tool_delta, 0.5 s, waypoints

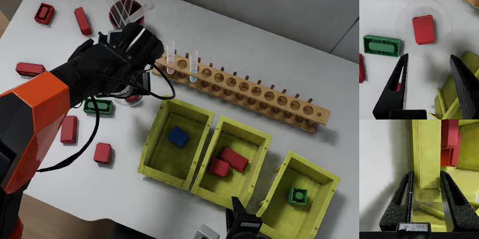R 111 893 66, -14 59 79, 25 -76 61, 27. L -112 831 311, -1 97 26, 100 0 5, 46. Camera 937, 0 96 28, 100 0 0

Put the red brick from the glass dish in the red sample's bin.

R500500500500500500487 L514498518505500484501
